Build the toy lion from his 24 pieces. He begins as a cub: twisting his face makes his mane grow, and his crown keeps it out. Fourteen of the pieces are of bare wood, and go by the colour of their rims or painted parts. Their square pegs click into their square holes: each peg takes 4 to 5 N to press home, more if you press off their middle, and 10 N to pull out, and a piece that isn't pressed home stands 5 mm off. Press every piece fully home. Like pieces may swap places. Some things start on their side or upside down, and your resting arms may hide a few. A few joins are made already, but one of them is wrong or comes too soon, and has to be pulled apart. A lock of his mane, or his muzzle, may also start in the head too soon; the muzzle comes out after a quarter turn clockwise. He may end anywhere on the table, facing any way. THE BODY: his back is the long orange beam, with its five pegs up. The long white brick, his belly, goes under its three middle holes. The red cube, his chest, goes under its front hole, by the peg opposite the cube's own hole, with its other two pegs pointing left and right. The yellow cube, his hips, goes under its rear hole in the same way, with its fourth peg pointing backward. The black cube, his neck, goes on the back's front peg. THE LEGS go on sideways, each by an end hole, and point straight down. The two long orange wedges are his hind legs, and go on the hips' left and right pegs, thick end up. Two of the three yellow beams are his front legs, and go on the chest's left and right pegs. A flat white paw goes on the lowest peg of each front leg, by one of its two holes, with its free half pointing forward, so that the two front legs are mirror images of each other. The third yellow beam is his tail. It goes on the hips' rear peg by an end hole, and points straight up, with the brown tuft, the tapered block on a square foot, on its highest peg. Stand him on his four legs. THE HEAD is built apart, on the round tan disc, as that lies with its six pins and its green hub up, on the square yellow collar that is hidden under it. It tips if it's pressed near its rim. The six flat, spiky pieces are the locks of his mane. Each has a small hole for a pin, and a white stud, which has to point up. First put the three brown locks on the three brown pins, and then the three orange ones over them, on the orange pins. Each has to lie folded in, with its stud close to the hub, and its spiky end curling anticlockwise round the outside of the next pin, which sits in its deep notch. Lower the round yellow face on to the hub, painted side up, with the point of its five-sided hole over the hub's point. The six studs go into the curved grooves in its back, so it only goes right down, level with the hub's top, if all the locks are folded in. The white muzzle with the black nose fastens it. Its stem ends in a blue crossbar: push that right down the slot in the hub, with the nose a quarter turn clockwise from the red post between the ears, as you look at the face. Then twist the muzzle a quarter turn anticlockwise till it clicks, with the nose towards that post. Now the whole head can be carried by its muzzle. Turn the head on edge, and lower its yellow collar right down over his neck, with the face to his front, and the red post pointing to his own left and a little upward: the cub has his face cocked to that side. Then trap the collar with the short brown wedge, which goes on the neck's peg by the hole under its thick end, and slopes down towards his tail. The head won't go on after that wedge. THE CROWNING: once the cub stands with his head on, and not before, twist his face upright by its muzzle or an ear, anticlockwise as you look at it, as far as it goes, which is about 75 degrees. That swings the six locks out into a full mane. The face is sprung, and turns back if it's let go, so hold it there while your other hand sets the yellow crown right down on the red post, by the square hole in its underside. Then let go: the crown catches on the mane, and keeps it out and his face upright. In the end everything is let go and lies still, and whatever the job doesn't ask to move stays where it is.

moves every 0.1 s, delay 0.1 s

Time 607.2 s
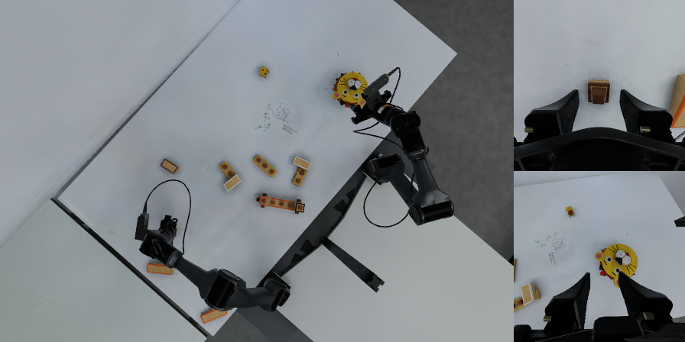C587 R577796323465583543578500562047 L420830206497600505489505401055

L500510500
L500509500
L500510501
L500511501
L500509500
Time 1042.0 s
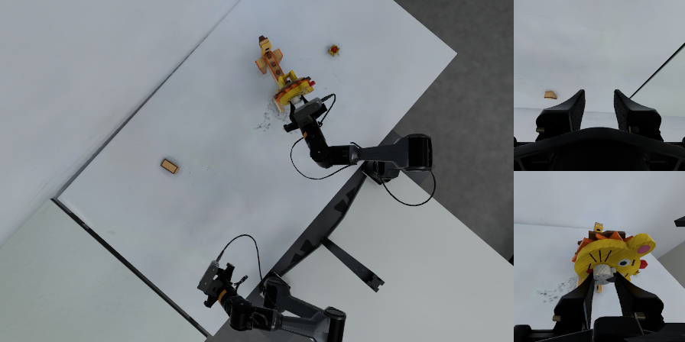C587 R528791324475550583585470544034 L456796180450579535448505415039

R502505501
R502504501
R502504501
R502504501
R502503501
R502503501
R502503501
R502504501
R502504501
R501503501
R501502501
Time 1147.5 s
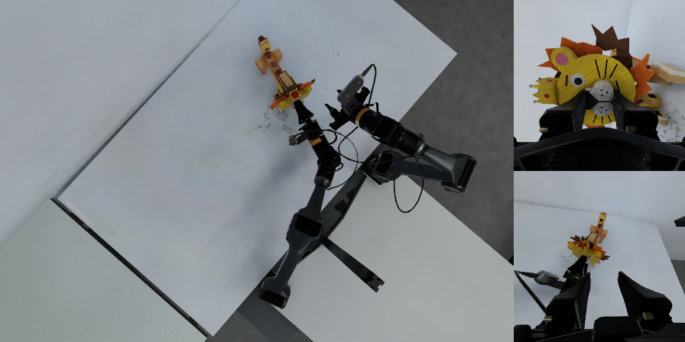C587 R552769318459575552566485574046 L531808327448496585513598513034

R499503499
R499503500
R500503500
R500503500
R499503499
R499503499
R499503499
R500503500
R500503500 L498500500498499503490
R500502500 L497500500497499506490
R499502500 L497500500496499508490
R499502500 L497501500495499509490
R499502499 L497501500496499507490
R499502499 L497501500498499505490
R500502500 L497501500499499503524
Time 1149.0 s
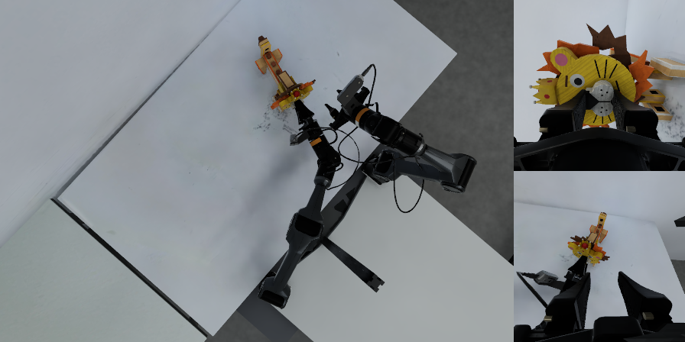C587 R552769318459575552565485574046 L531808326448496586506599509034

L497501500499499502524
L497501500499499502519
R499502499 L495501500
R499502499 L493502500499498502500
L492502501499498502500
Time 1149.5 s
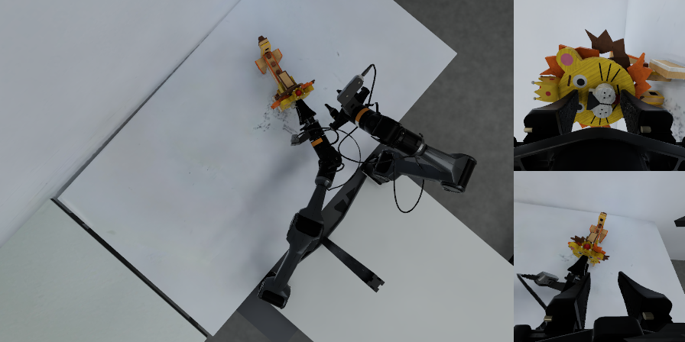C587 R552769318459575552565485574046 L532808326449495586506599509056

L492502501499498502500
L499498488500499502500
L506496475
L505496477
L503485472503502503500
L498476467505505504500
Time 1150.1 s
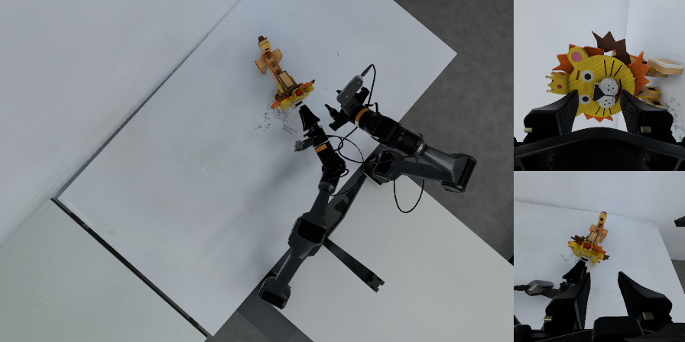C587 R552770318459575551565485574046 L536806320450495587506599510056

L493466457507508504500
L492460453508511504500
L488467455505510504500
L484475460503509503500
L484486473500505503500
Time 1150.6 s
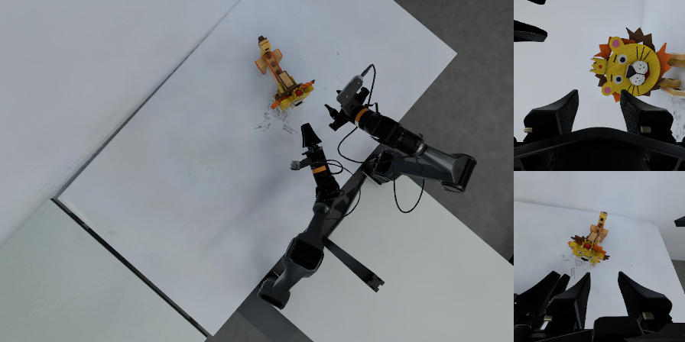C587 R552770318459575551565485574046 L536791303464486592505598517056

L472495484494500505500
L458502492489496507500
L463506496489495507500
L459509498487494508500
L456511499484494509500
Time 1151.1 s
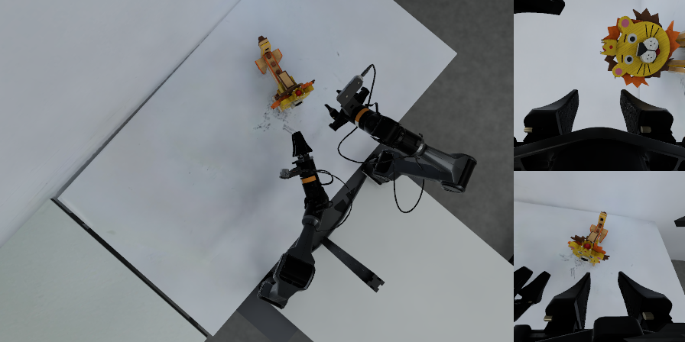C587 R552770318459575551565485574046 L527787297466490594500599511056

L458511499484494508500
L454511497483494508500
L451511494481495508500
L457511493483496507500
L456510490483498507500
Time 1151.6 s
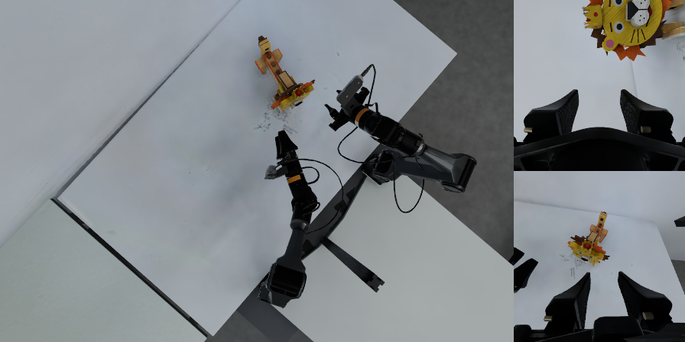C587 R552770318459575551565485574046 L513787295463504593490599492056

L454510487482499507500
L460509488483500506500
L460506484483502507500
L460503480483504508500
L467503482485505507500
